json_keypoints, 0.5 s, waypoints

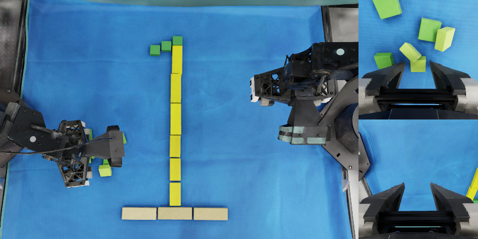R 41 -220 164, 0 -1 -100, 0 100 -1, 47. L -71 234 15, 0 1 -100, -99 -13 0, 47. Camera -158 8 801, 23 -2 -97, 0 -100 2
{"right": {"points": [40.7, -218.6, 284.4, 41.0, -253.6, 164.8, 41.3, -186.4, 164.0]}, "left": {"points": [-71.2, 233.3, 135.2, -104.2, 230.0, 15.1, -38.1, 238.8, 15.2]}}

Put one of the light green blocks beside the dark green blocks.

{"right": {"points": [41.1, -219.9, 284.7, 41.3, -254.1, 164.7, 40.9, -186.1, 164.6]}, "left": {"points": [-71.5, 233.8, 135.0, -88.1, 231.8, 14.9, -54.4, 236.5, 15.0]}}
